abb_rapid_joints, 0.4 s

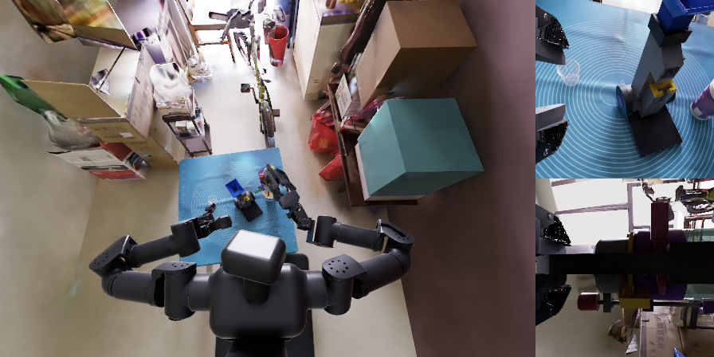R joints -44 -67 81 -139 135 12 46, 435 -55 442, 87 48 4, -48 87 0, 16. L joints -20 72 -47 -157 34 82 7, 315 231 215, 52 -9 -85, -84 -27 -48, 45. Camera 74 -34 1341, 35 0 -94, -2 -100 -1
T_ROB_R: MoveAbsJ [-43.8,-66.8,81.3,-138.7,134.6,12.5,46.2], vmax, fine, tool0;
T_ROB_R: g_MoveTo 16.0;
T_ROB_L: MoveAbsJ [-19.9,72.4,-46.7,-157.4,33.7,81.6,6.9], vmax, fine, tool0;
T_ROB_L: g_MoveTo 44.7;

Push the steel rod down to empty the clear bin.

T_ROB_R: MoveAbsJ [-43.6,-67.1,81.4,-138.5,134.2,12.5,46.1], vmax, fine, tool0;
T_ROB_R: g_MoveTo 0.0;
T_ROB_L: MoveAbsJ [-61.5,72.7,-87.3,-165.8,13.1,86.1,-17.3], vmax, fine, tool0;
T_ROB_L: g_MoveTo 32.9;
